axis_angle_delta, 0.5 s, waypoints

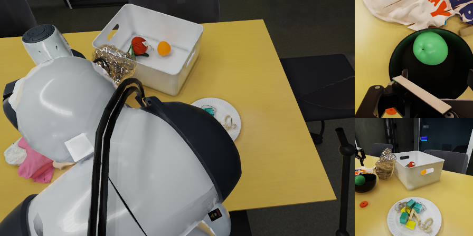R 430 204 140, 1 0 -100, 100 -8 1, 83. Camera -7 -8 820, 47 -9 -88, -19 -98 0

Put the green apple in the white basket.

position: 0.1 1.3 -9.4; rotation: 0.02 0.09 1.00 4.9; gripper: 8.3
